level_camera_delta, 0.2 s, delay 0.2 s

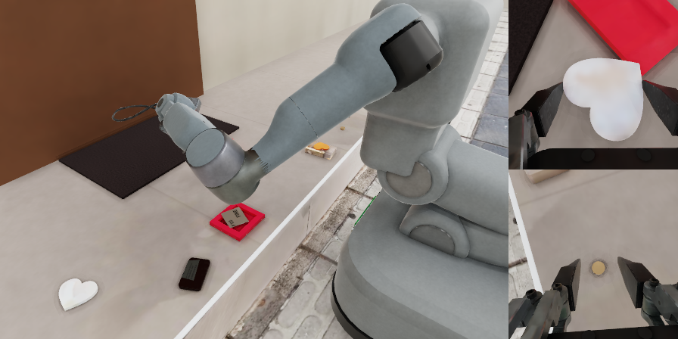R 385 611 1321, -44 84 -32, -59 0 81, 41. L -163 621 975, 13 84 52, 97 0 -24, 80. Camera 686, 0 56 83, 100 0 0

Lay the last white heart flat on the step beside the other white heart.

R500500500500500500501 L469498371501489500483
